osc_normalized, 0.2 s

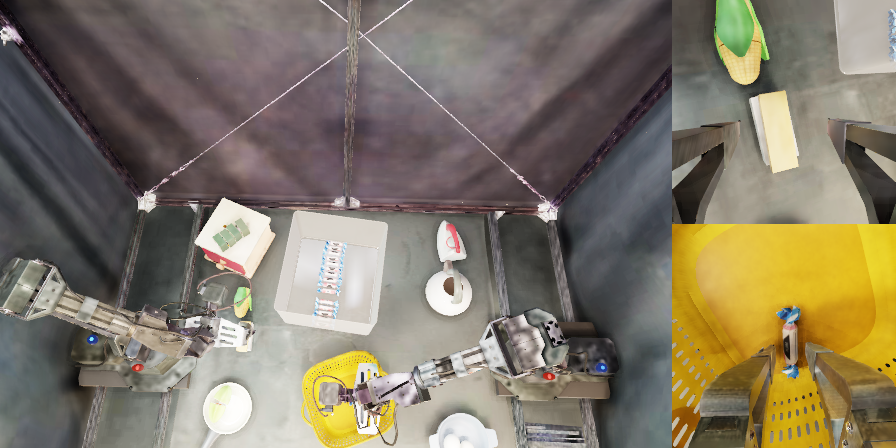R -113 -50 19, -1 11 -99, 100 -1 -1, 24. L 44 263 86, 36 -32 -87, -21 -94 26, 62. Camera -220 12 1243, 43 1 -90, 2 -100 0

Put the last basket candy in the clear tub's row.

[-0.002, -0.002, -0.006, 0.000, 0.000, 0.000, 0.22, 0.000, 0.000, 0.000, 0.000, 0.000, 0.000, -0.98]
